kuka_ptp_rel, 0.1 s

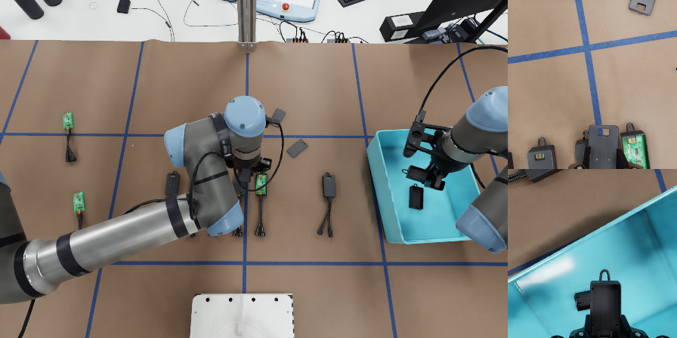R joints 48 -87 115 -97 115 -19, 414 -491 131, -6 -21 -97, 90 -43 4, 35. L joints -29 -146 -74 -93 -109 -60, 458 -9 55, 0 0 -100, -19 -98 0, 34. Camera 193 -21 796, 34 -1 -94, -1 -100 1

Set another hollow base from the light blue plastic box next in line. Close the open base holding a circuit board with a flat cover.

R: PTP_REL {A1 -0.84, A2 1.75, A3 0.29, A4 -0.71, A5 0.09, A6 10.10}
R: GRIP(0.0)
L: PTP_REL {A1 0.26, A2 0.24, A3 -0.41, A4 0.11, A5 0.19, A6 -0.97}
L: GRIP(0.0)
